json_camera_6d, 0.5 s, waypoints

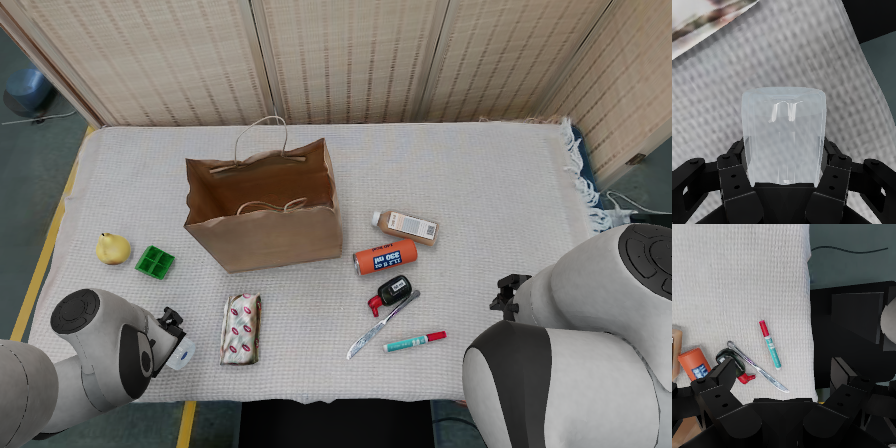R 245 170 572, 1 44 90, -9 90 -43, 85. L -373 268 845, 1 44 90, -48 79 -38, 58. Camera 908, -1 -43 -90
{"right": {"position": [0.245, 0.170, 0.572], "rotation": [0.996, 0.079, -0.048, -0.092, 0.896, -0.435], "gripper": 0.085}, "left": {"position": [-0.373, 0.268, 0.845], "rotation": [0.877, 0.429, -0.217, -0.481, 0.790, -0.380], "gripper": 0.058}}

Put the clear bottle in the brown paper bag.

{"right": {"position": [0.245, 0.170, 0.572], "rotation": [0.996, 0.079, -0.048, -0.092, 0.896, -0.435], "gripper": 0.085}, "left": {"position": [-0.339, 0.199, 0.764], "rotation": [0.918, 0.351, -0.187, -0.397, 0.828, -0.395], "gripper": 0.018}}
